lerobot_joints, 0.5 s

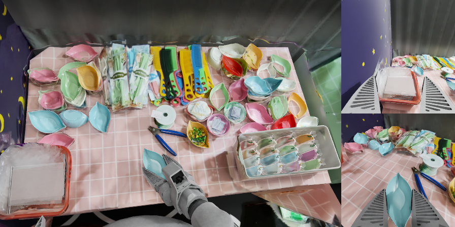R joints -63 -15 -16 -129 2 -66 12, 489 -68 43, 63 33 -71, 48 -88 1, 66. L joints 123 -18 -9 -167 4 25 -21, 348 270 252, 92 0 -38, 0 -100 1, 119. Camera 314 -5 941, 36 -14 -92, -12 -99 10
{"right_j1.pos": -63.1, "right_j2.pos": -15.1, "right_j3.pos": -16.2, "right_j4.pos": -129.5, "right_j5.pos": 1.5, "right_j6.pos": -66.3, "right_j7.pos": 12.2, "right_grip.pos": 55, "left_j1.pos": 122.6, "left_j2.pos": -17.8, "left_j3.pos": -9.0, "left_j4.pos": -167.4, "left_j5.pos": 4.0, "left_j6.pos": 25.4, "left_j7.pos": -20.6, "left_grip.pos": 99}

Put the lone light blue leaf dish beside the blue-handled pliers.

{"right_j1.pos": -73.9, "right_j2.pos": 6.1, "right_j3.pos": -18.5, "right_j4.pos": -131.2, "right_j5.pos": -5.8, "right_j6.pos": -64.0, "right_j7.pos": -10.6, "right_grip.pos": 50, "left_j1.pos": 122.6, "left_j2.pos": -17.8, "left_j3.pos": -9.0, "left_j4.pos": -167.4, "left_j5.pos": 4.0, "left_j6.pos": 25.4, "left_j7.pos": -20.6, "left_grip.pos": 99}
